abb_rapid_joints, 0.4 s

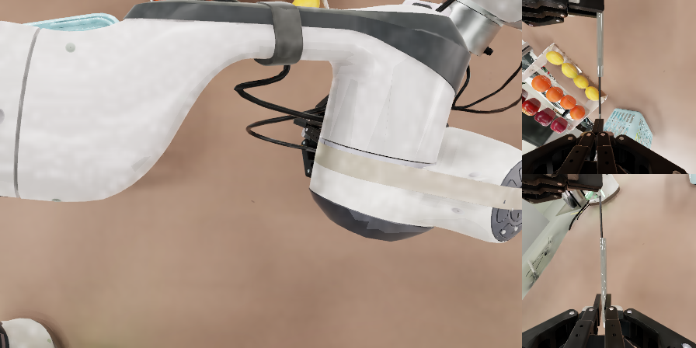R joints 21 27 12 -109 45 110 -97, 363 -82 155, -59 48 -64, 81 38 -45, 8. L joints -51 31 -28 -92 54 84 9, 345 38 253, 56 53 -64, -83 33 -45, 2. Camera 7 -2 851, 39 14 -91, 8 -99 -12
T_ROB_R: MoveAbsJ [20.6,26.6,12.5,-109.3,45.3,110.0,-97.4], vmax, fine, tool0;
T_ROB_R: g_MoveTo 7.7;
T_ROB_L: MoveAbsJ [-51.4,31.0,-28.5,-91.9,54.1,83.9,8.7], vmax, fine, tool0;
T_ROB_L: g_MoveTo 2.0;

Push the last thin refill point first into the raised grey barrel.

T_ROB_R: MoveAbsJ [22.3,25.9,13.2,-106.4,44.7,109.2,-93.4], vmax, fine, tool0;
T_ROB_R: g_MoveTo 0.0;
T_ROB_L: g_MoveTo 25.5;
